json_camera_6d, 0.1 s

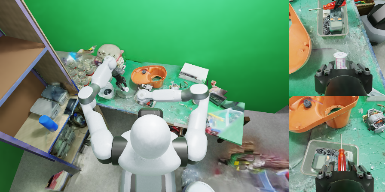R 41 31 1417, 17 10 98, 93 30 -19, 41. L -168 -60 1461, 28 62 73, -49 75 -45, 39. Camera 1310, -1 -52 -85
{"right": {"position": [0.041, 0.031, 1.417], "rotation": [0.317, -0.948, 0.042, 0.934, 0.304, -0.190], "gripper": 0.041}, "left": {"position": [-0.168, -0.060, 1.461], "rotation": [0.826, 0.228, -0.516, -0.488, 0.748, -0.450], "gripper": 0.039}}

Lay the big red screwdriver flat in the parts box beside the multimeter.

{"right": {"position": [0.045, 0.032, 1.425], "rotation": [0.317, -0.947, 0.041, 0.933, 0.304, -0.193], "gripper": 0.042}, "left": {"position": [-0.168, -0.060, 1.461], "rotation": [0.826, 0.229, -0.516, -0.489, 0.748, -0.450], "gripper": 0.000}}
